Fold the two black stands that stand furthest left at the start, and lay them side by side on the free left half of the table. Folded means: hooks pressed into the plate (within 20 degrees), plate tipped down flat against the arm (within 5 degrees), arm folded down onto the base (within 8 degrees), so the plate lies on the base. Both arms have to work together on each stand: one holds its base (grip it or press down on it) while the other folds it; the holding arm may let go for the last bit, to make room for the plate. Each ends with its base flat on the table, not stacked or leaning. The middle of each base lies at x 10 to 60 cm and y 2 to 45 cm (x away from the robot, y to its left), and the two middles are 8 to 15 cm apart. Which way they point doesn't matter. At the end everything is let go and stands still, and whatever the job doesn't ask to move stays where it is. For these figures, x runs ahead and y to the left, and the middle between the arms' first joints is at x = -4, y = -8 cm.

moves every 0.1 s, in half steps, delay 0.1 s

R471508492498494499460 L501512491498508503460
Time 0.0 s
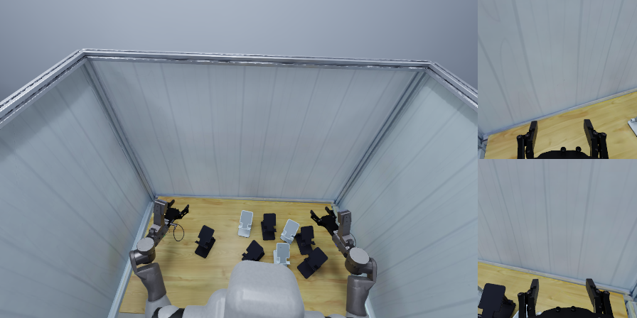C547 R600726383476525594597501524070e606747249 L436729390531526591595501468071e438755265

R443518486498486499460 L506522482494518508460
R454516489498488499460 L498520486495512507460
R455518487497490498461 L499520487495512507462
R441520482497486498472 L507526480494516508473
R428524480498484499489 L504532478493518510490
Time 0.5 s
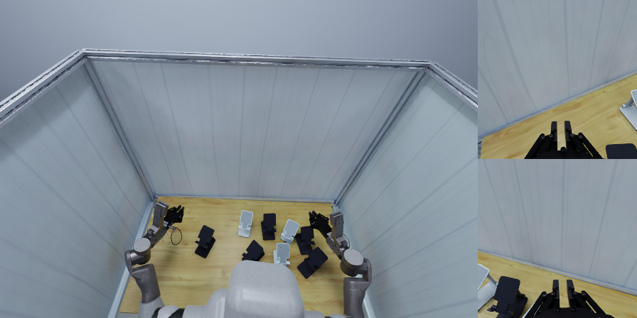C547 R587730380467527591594500534000e605746247 L438733386541532585589506455000e431753262

R452518485498490499500 L500522486495514507500
R450518484498488499500 L499522484495514507500
R440520481497486498500 L505526479494518508500
R429526479497484498500 L505532476493518510500
R452518485498488499500 L503522485495512507500
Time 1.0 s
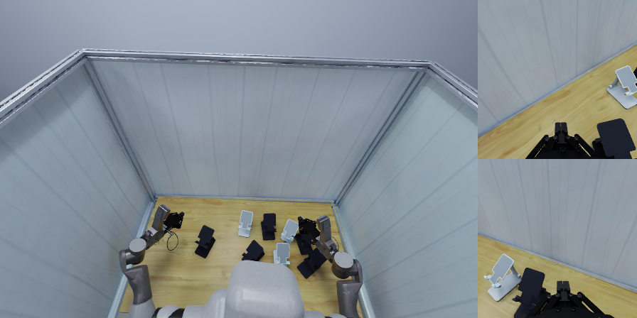C547 R574735376459528586590500543000e605745244 L440739382550538578581509443000e424750259

R452518485497488498500 L503522485494514505500e454472485
R440522481498486496500 L507526480493518507500e443464484
R429524476497484498500 L505536476490520510500
R453518483498490499500 L506524482494514505500
R453518483498490499500 L504522483494514505500
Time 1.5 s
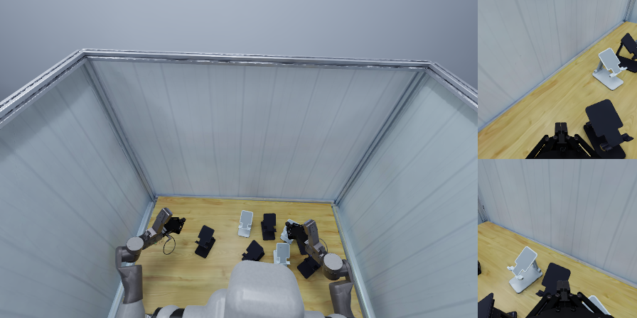C547 R559740372449531580584499554000e606745243 L441745377559545567571510430000e413743256

R441524480497486498500 L505528479494520505500e451460492
R431526475497484498500 L505532476493522507500e443450491
R453516483500490497500 L500530483493512507500
R453516483500490497500 L503526482494514505500
R441520480498486496500 L504526478494520505500e459458502
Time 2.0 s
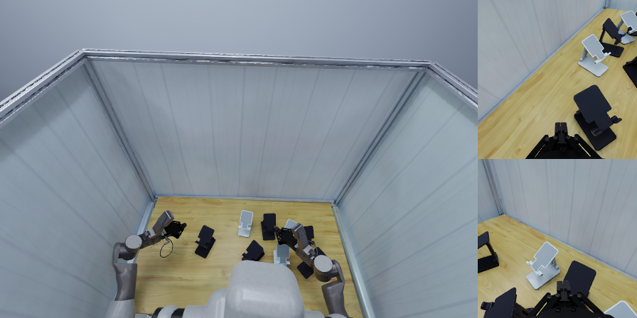C547 R548745368443533575579498561000e606745243 L443750373565551556560510421000e405736256

R431524475497484498500 L502530477491522506500e449446506
R454516485498490499500 L497528483493514507500
R454520485497492498500 L498526482492514504500
R444526482498490496500 L501528478493518503500e465454512
R433528477497486498500 L498530479492522504500e458442517
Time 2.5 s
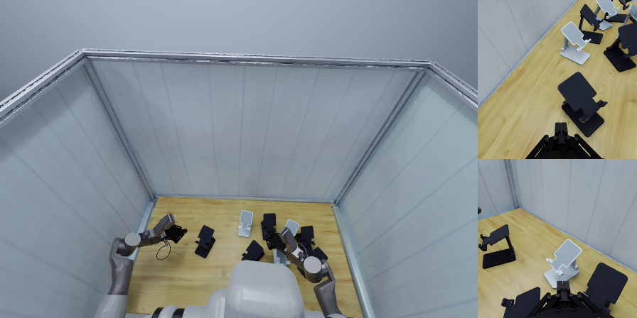C547 R532751362436537567572497570000e606745245 L444756367572555541545508411000e397726258

R454518485498490499500 L496528482493514507500
R454518485498492499500 L496526485495514504500
R445526480497490498500 L497528480495520504500e473452525
R434530475495488497500 L494532478492522504500e467440533
R456520486497492498500 L492526484494514505500
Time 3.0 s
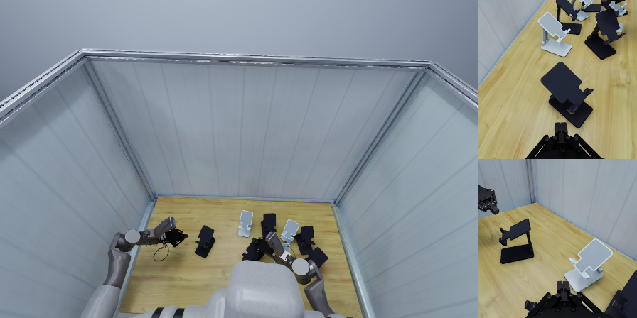C547 R519757357431540560565498576000e604747248 L443763362576560525528504404000e391716263

R453518486498492499500 L499528487493514503500
R444526482498490496500 L505534486494520501500e489476539
R433530477497488498500 L507540487495520504500e491480543
R456520486498492499500 L500530490495514504500
R454522485497492498500 L501510498497506500500
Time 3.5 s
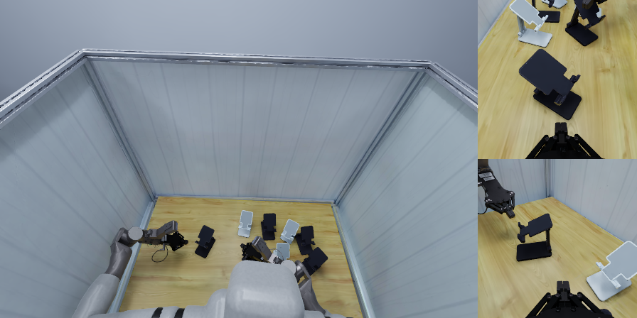C547 R506763353427543554559498581000e600750253 L444771358577563511514500401000e388710270

R444528482498492496500 L499500504e490474510
R434532479497490498500 Le487464508
R454522485497492498500 L495502497
R455522487497494498500
R443528486497492498500
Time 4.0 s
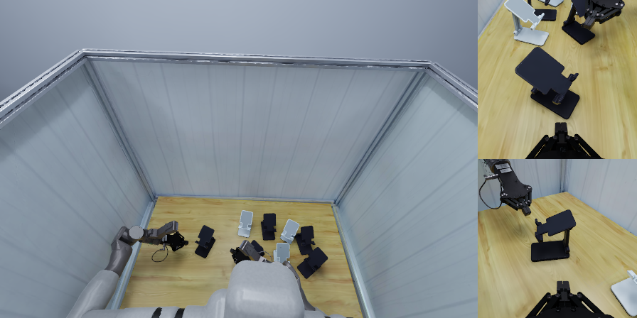C547 R495769349425546549554498584000e595752256 L444771359577563511514500401000e387707272

R437532482495490497500 Le494478505
R457522489497494498500 Le493474507
R463518493498496499500
R465520497498496499500
R467518498498496499500
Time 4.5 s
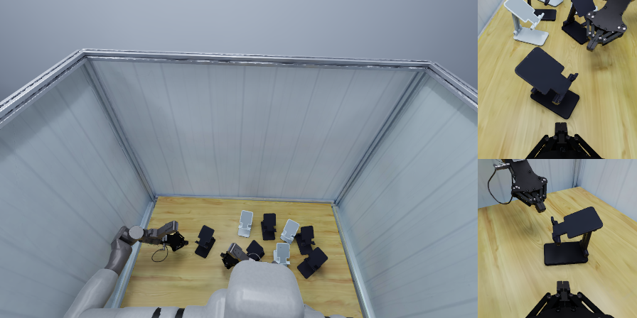C547 R482775346424549543549500587000e589755260 L444771359577563510514499401000e386705273

R473514500
R478512499500496497500 Le495480507
R482510497 Le495480507
R486508500
R486508500
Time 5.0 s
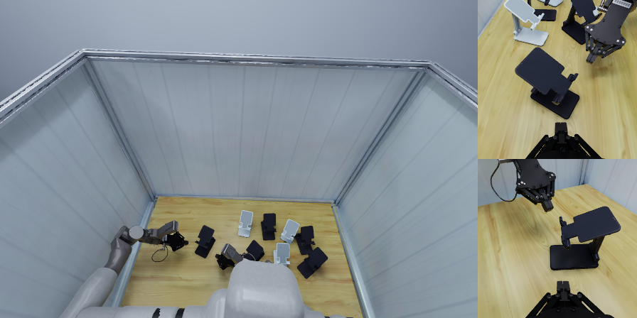C547 R477778346423550541547500588000e585755263 L444771359577563510514500401000e385703274

R486508500498498499500
R487508498
R491504499
R496502499
Le498488503
